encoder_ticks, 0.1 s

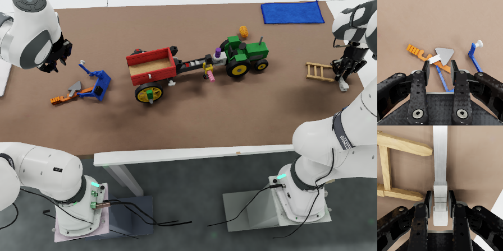R joints -25 9 -6 -130 -7 128 -26, 401 -677 17, -24 0 -97, 2 -100 0, 29. L joints -21 -39 9 -156 28 126 -74, 390 444 183, 23 26 -94, 77 -63 1, 35. Camera -235 17 914, 44 -3 -90, -6 -100 0
1761,2152,1982,568,1969,3500,1751,29,1804,1600,2152,274,2370,3485,1210,35

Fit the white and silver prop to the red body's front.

1762,2148,1982,567,1968,3497,1752,0,1804,1600,2152,274,2370,3485,1210,36
